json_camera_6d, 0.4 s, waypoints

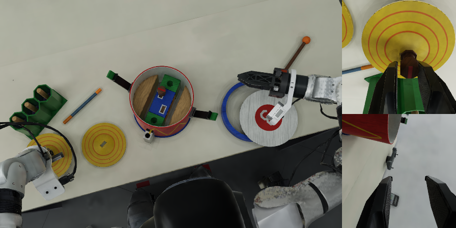R 159 -81 790, -96 -18 21, -20 -6 -98, 35. L -304 103 860, -16 -1 99, -88 45 -14, 19. Camera 932, 0 -22 -98
{"right": {"position": [0.159, -0.081, 0.790], "rotation": [-0.192, 0.981, -0.018, -0.198, -0.057, -0.979], "gripper": 0.035}, "left": {"position": [-0.304, 0.103, 0.860], "rotation": [0.444, 0.892, 0.081, -0.882, 0.451, -0.136], "gripper": 0.019}}

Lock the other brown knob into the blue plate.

{"right": {"position": [0.095, -0.091, 0.784], "rotation": [-0.053, 0.990, 0.130, -0.179, 0.118, -0.977], "gripper": 0.036}, "left": {"position": [-0.261, 0.050, 0.844], "rotation": [0.476, 0.845, 0.244, -0.841, 0.519, -0.154], "gripper": 0.000}}
